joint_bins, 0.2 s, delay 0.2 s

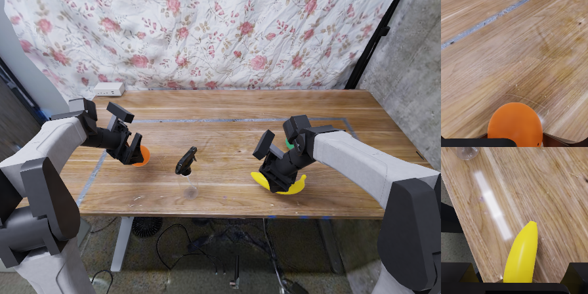R joints 10 108 84 -48 -24 -50, 383 -144 65, 20 44 -88, 90 -44 -2, 35. L joints 17 121 103 -46 36 47, 485 320 98, 52 -45 -72, -64 -77 1, 69. Camera 19 23 632, 68 1 -73, 0 -100 -1

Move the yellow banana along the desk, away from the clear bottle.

128 128 129 128 128 128 35 128 128 128 127 129 129 153
